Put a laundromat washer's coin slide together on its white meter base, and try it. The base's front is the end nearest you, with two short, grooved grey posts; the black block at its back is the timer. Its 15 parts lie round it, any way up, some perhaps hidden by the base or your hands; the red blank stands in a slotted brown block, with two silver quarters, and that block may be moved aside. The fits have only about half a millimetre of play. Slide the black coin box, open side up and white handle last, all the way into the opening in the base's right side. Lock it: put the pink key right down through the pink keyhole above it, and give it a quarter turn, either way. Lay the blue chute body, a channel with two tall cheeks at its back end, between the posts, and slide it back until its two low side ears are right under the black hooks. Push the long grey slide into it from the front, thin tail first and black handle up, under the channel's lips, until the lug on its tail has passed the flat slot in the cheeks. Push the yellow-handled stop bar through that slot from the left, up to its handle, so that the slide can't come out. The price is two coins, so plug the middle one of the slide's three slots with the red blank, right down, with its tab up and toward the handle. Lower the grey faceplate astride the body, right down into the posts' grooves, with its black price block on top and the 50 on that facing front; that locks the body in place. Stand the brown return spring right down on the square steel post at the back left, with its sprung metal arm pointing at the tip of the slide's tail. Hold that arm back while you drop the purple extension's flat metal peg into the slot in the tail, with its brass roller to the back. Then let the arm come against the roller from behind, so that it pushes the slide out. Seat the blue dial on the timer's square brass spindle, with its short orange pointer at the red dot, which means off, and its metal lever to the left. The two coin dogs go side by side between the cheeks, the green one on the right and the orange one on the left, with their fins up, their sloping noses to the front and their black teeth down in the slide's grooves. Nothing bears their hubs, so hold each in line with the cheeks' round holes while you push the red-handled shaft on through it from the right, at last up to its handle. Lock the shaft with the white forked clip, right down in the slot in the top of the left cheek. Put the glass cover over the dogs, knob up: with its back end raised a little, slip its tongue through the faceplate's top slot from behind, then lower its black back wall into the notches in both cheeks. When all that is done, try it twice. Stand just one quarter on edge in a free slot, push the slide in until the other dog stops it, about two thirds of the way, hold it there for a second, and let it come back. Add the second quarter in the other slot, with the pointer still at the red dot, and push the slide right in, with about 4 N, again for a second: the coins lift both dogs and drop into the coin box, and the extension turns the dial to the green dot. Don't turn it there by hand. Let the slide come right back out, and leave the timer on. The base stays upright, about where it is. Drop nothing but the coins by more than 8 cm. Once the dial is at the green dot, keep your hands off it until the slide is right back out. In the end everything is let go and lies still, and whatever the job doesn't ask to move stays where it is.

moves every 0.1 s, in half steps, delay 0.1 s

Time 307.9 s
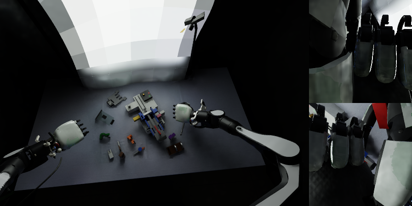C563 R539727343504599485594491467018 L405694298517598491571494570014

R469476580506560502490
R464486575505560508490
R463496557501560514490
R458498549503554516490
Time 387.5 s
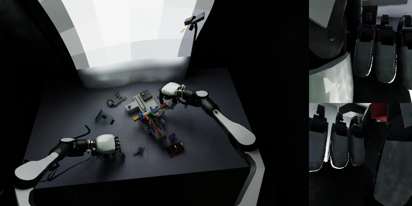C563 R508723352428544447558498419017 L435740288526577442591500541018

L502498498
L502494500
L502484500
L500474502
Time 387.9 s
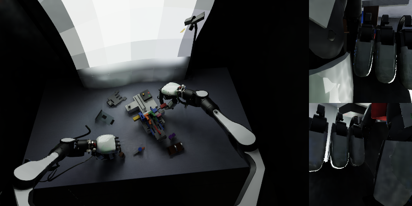C563 R508723352428544447558498419017 L435740287526577441591501540018

L496454504
L494438503
L494454503
L494480503
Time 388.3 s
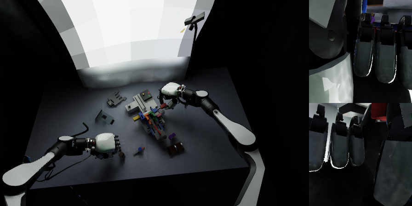C563 R508723352428544447558498419017 L436732288526576441591500540018

L496496500
hold
hold
hold
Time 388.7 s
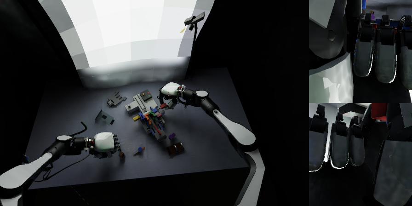C563 R508723352428544447558498419017 L435730288526577442591500541018

hold
R496502498
R496504496498500502500
R491506491
R487506489
R483508487496498502500
R485508487
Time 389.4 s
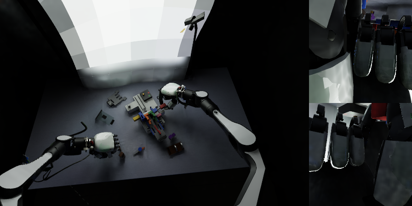C563 R508723352427543447558498418017 L435730288526577442591500541018

R489508489
R491506491
R491506491
R491506491
R491506491
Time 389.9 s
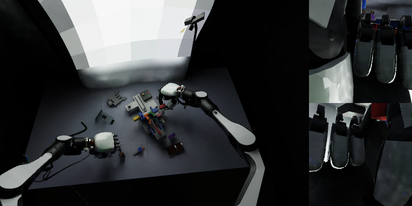C563 R507723352427542447558497418017 L435730288526577442591500541018

R495506494
R498506496
R500504496
R500504498
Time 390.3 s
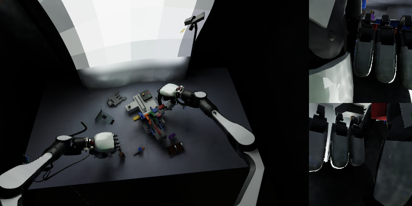C563 R506723351427541446558497419017 L435730288526577442591500541018

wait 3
R502500502
R502498502
R498496500
R494494500
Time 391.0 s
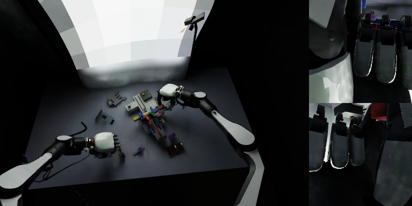C563 R505723351427541446558497419017 L435730288526577442591500541018

R490494497
R486494495
R488496495
R494496498
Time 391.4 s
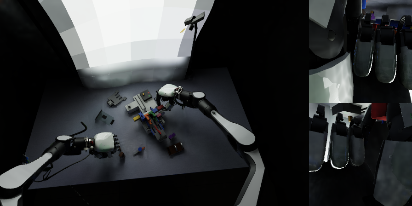C563 R504723350427542445559497419017 L435730288526577442591500541018

R496496500
R496496500
R496496500
R496496500
R496496500
R498498500
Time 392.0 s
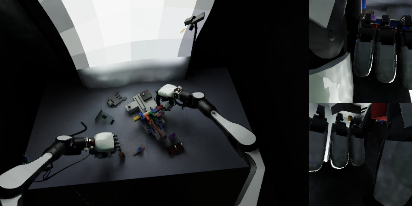C563 R504723350427542446559497419017 L435730288526577442591500541018

hold
R498498500
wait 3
R494498498
R490500495
R487500493498498502500
R483500493
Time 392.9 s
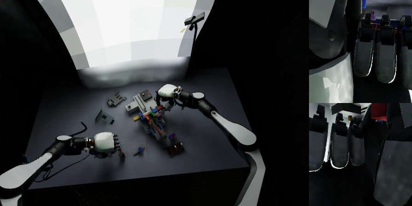C563 R504723350427542446558497419017 L435730288526577442591500541018

R483500493
R490500497
R492500497
R492500497
R492500495
R492500495
R492500497
R492500497
R492500497
R494500496
R494500496
R494500498
R494500498
R494500498
R496500498
R496500498
R496500498
R496500498
R496500498
R496500498
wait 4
R498500498500498500519
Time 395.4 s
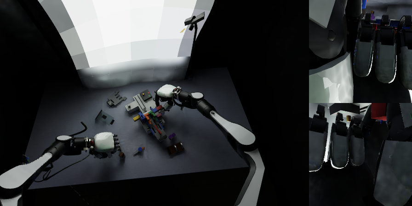C563 R502723349427542446559496419017 L435730288526577442591500541018

R498500498500498500519
R498500498500498500511
R527508514505504492508
R538506521505508492506
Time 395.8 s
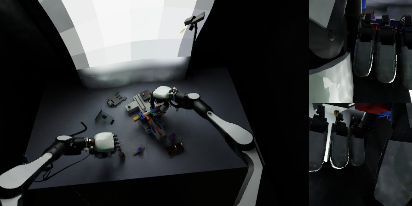C563 R496722346428537442562497422025 L435730288526577442591500541018

R535504517504506494505
R525502512502504496505
R511502507500502498505
R508498505
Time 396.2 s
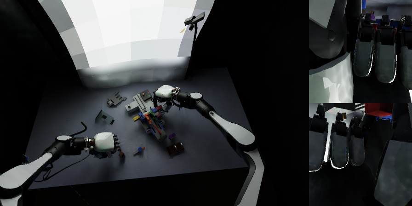C563 R500722348427540444560497420026 L435730288526577442591500541018

R509496507
R509486507
R511476509
R517454515
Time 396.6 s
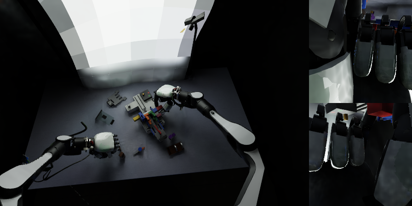C563 R502721349428540444560496420027 L435730288526577442591500541018

R524438522
R517454517
R509478511
R502494502
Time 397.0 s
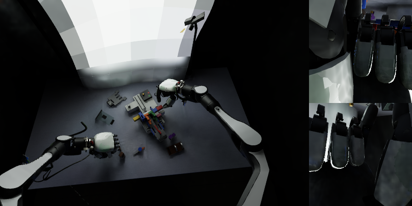C563 R505713352427540445559497419027 L435730288526577442591500541018

hold
hold
hold
R502476498500502502496
R506454499498504504500
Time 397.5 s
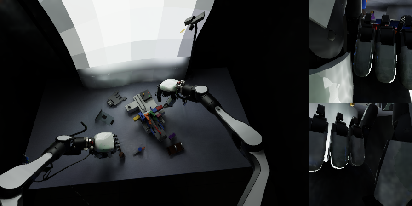C563 R505713352427540444559496420027 L435730288526577442591500541018

R514444499497506508487
R524448502495508510488
R526500500493508509486
R526544500495506508491
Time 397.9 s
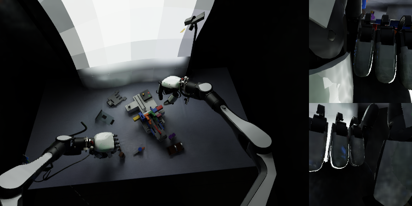C563 R506704351423533446557497418016 L435730288526577442591500541018

R518558496494504503495
R510556495494504501500
R504548496
R502542496
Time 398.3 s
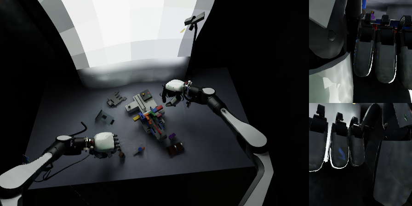C563 R510713351420530447554497416008 L435730288526577442591500541018

R502536496
R500528498498500502500
R500522500
R500520500
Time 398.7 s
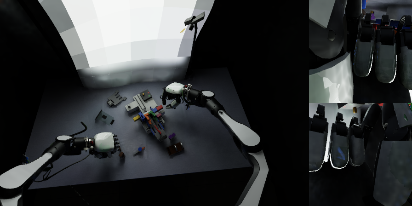C563 R510719350420528447554496416008 L435730288526577442591500541018

R500518500
R500518500498502500500
R502518500
R502514500
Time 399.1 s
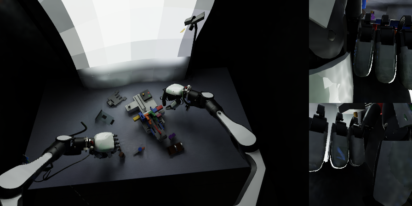C563 R510722350420528447554496416008 L435730288526577442591500541018

R500506500
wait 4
R496498500
R492496497500500502500
R488494497
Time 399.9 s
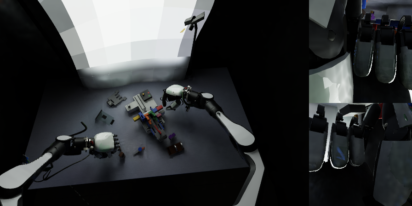C563 R510723350420528448553496416008 L435730288526577442591500541018

R486496495
R486496495
R489498493
R493498493
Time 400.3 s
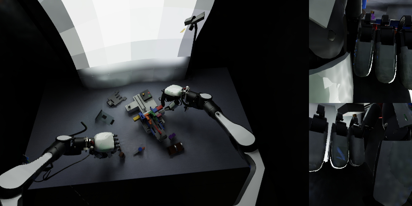C563 R508723350419528448553496415008 L435730288526577442591500541018

R494496496
R494498496
R494498496
R494498496
R494498496
R494498496
R496498498
R496498498
R496498498
R496498498
R496498498
R496498498
R496498498
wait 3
R500500500
R502502500
R507498507
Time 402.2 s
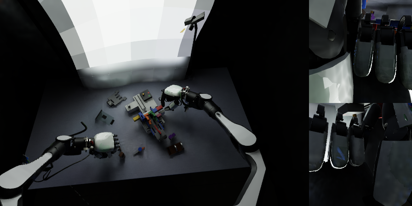C563 R509723349419529448553496415008 L435730288526577442591500541018

R515492511
R530472523
R544454532
R540466531506506499500
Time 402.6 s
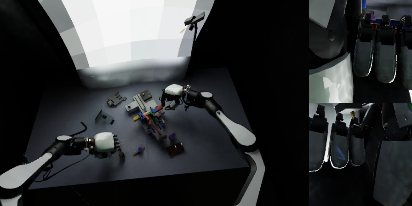C563 R509718349421524444556495418008 L435730288526577442591500541018

R536488529508508495500
R531504519505508492500
R525508514503506492500
R523506514502506494500
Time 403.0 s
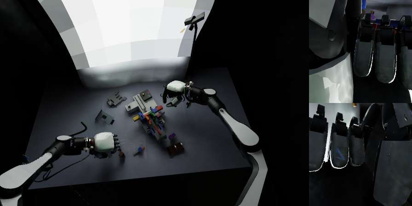C563 R511715351419524446555497417008 L435730288526577442591500541018

R523508514502506494500
R517504511502504496500
R513504507
R508502505
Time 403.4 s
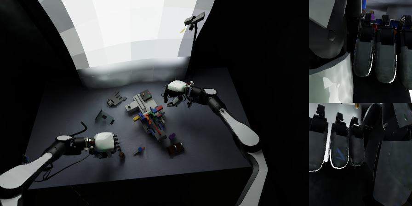C563 R512715352419526447554497416008 L435730288526577442591500541018

R504502502
hold
hold
hold
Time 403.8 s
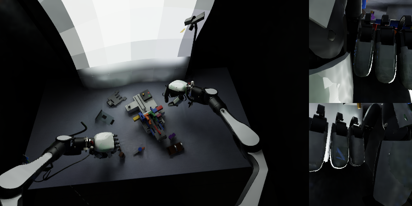C563 R513716353419527448553497415008 L435730288526577442591500541018

hold
R481492512504506498500
R462484525506510499500
R450492542508518499500
R446508550510522497500
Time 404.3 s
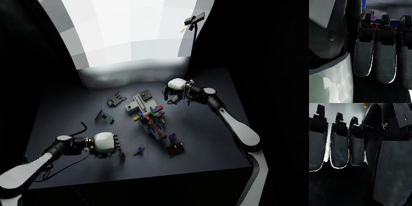C563 R510714359416531456546500411008 L435730288526577442591500541018

R455516536506516497500
R460536521502512498500
R466556521502514496500
R470568518499516494500
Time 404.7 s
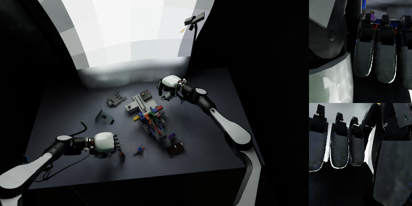C563 R504718365413535466537503407008 L435730288526577442591500541018

R473554506496510496500
R474544502498506498500
R480542502
R484538501498504500500
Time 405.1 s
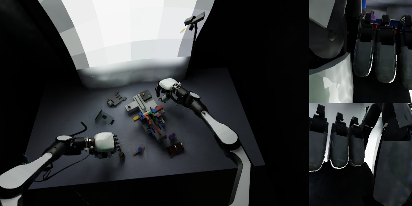C563 R501728367411537472531502405008 L435730288526577442591500541018

R488536499
R488528499500502500500
R490522499
R488518499500502500500
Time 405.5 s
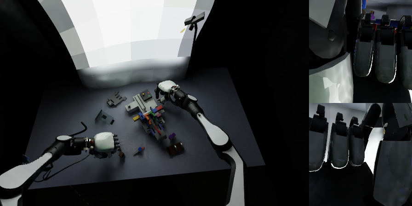C563 R500734368411538475528502404008 L435730288526577442591500541018

R490516499
R490516499498502500500
R492518499
R492512499
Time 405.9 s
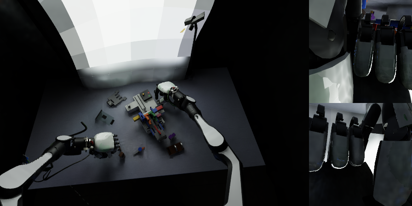C563 R499737368411538476527501404008 L435730288526577442591500541018

R492506497
R494502498
R496500498
hold
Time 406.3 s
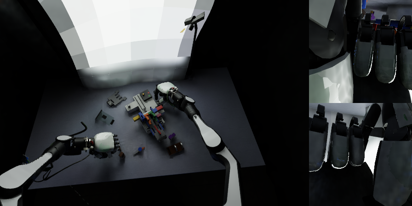C563 R498738368411539476527501404008 L435730288526577442591500541018

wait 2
R500498500
R494496500
R486492497
R482494495502500500500
R481494492
R481496490
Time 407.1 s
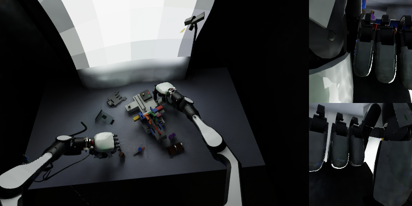C563 R497738368412540476527502404008 L435730288526577442591500541018

R479496488
R477496488
R473496484
R467496483
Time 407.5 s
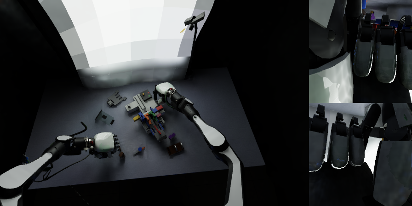C563 R497738368412542478525503403007 L435730288526577442591500541018

R465496481498498506500
R465496483498496506500
R465496483495496508500
R465498483497494508500
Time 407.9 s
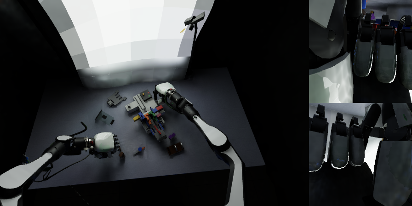C563 R497737368412543479524502403007 L435730288526577442591500541018

R465498483497494508500
R465498485498496506500
R467498485498496506500
R469498485498496506500
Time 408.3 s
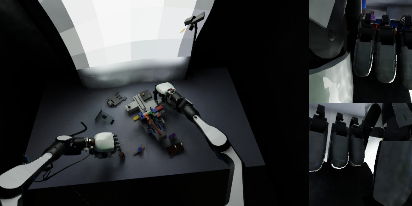C563 R497737368412543479524502403007 L435730288526577442591500541018

R469498485498496506500
R471498486500496506500
R475498488500496506500
R479500490498496504500
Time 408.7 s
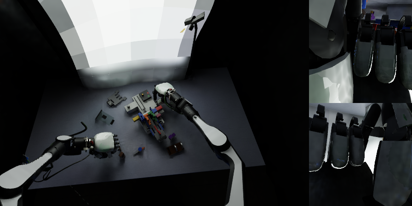C563 R495737367411541479524502403007 L435730288526577442591500541018

R488500495
hold
R508502503
R510502503
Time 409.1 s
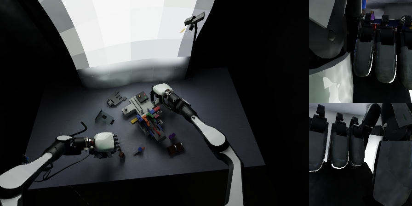C563 R492737366411539476526502404007 L435730288526577442591500541018

R510502503
R510502503
R510502503
R510502503
R508502503
R508502503
R506500502
R508502505
R508504505
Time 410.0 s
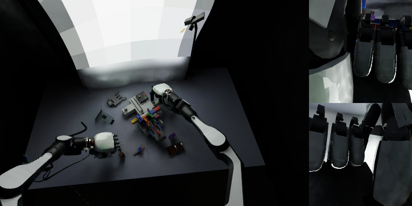C563 R492737366411539476526502404007 L435730288526577442591500541018

R519496512
R531490519
R530492521
R540472521506504495500
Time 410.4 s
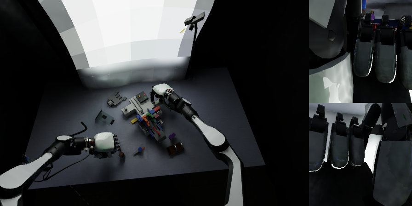C563 R492736365411537474528500404007 L435730288526577442591500541018

R550452522504504494500
R546458522
R546474528504506496500
R542492524504508494500
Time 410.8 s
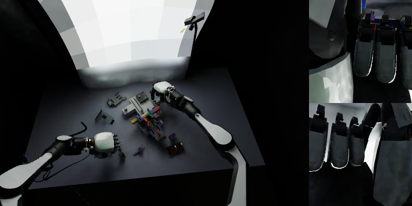C563 R493730365410536473529501404007 L435730288526577442591500541017

R540500521505508492500
R540500521503508492500
R542500522503506492500
R535498519502506494500
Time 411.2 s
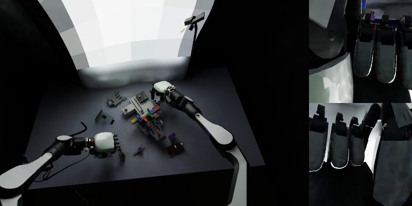C563 R494730366411537474529501404007 L435730288526577442591500541017

R523498514502504496500
R509500507
hold
hold
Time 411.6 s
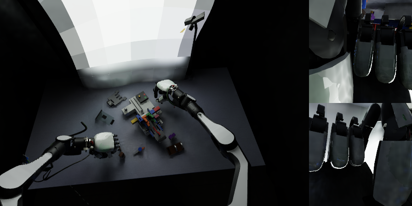C563 R498730368411538476526502404007 L435730288526577442591500541017

hold
R496500498
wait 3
R508494499502498498500 L491504509500494500490
R516486497504496496500 L484510519500488500490
R541466495506492495500 L470514544500472502490
